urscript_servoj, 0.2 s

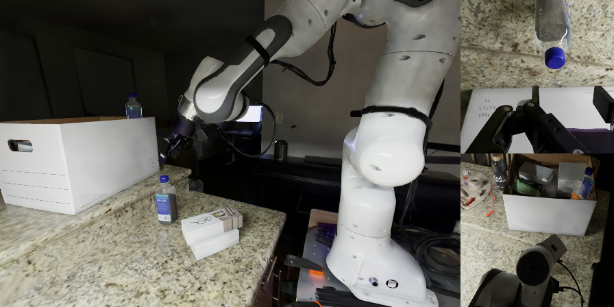R joints 2 -12 6 -146 6 169 -5, 569 79 248, 57 7 -82, -14 99 -1, 61. Camera 109 525 407, 44 -87 -24, -89 -45 -2
servoj([0.0424, -0.2079, 0.1072, -2.5475, 0.1127, 2.9536, -0.0804])
rq_move(78)

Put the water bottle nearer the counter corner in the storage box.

servoj([0.0475, -0.1662, 0.1034, -2.5521, 0.1231, 3.0045, -0.0810])
rq_move(80)
